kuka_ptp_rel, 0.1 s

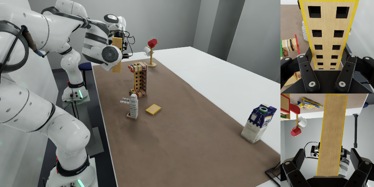R joints 33 -31 17 -146 106 152 72, 317 50 333, 26 90 -35, -96 27 0, 87. L joints -18 -25 8 -133 -55 89 103, 335 148 337, -31 -82 -49, -95 28 14, 64. Camera 146 -903 647, 28 80 -53, 95 -33 0

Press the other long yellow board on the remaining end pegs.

R: GRIP(87.2)
L: PTP_REL {A1 -0.13, A2 -0.04, A3 -0.05, A4 -0.03, A5 -0.26, A6 0.19, A7 0.30}
L: GRIP(23.7)
